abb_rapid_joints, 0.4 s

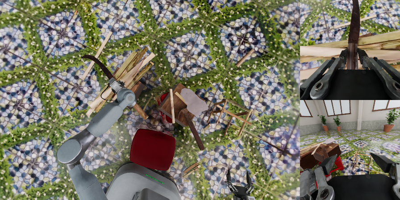R joints -100 61 70 135 41 -33 -24, 419 -316 542, 92 29 -28, 30 -95 0, 101. L joints -11 -32 61 -72 -140 -6 -73, 566 581 337, 19 55 -81, 94 -34 -1, 31. Camera 509 282 1317, 6 2 -100, 44 -90 1
T_ROB_R: MoveAbsJ [-100.0,60.8,70.4,134.9,41.1,-33.5,-24.2], vmax, fine, tool0;
T_ROB_R: g_MoveTo 101.4;
T_ROB_L: MoveAbsJ [-11.4,-31.9,61.0,-71.5,-140.3,-5.6,-72.8], vmax, fine, tool0;
T_ROB_L: g_MoveTo 30.6;

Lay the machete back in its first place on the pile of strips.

T_ROB_L: MoveAbsJ [-11.7,-31.8,60.7,-71.7,-140.1,-5.9,-72.9], vmax, fine, tool0;
T_ROB_L: g_MoveTo 0.0;
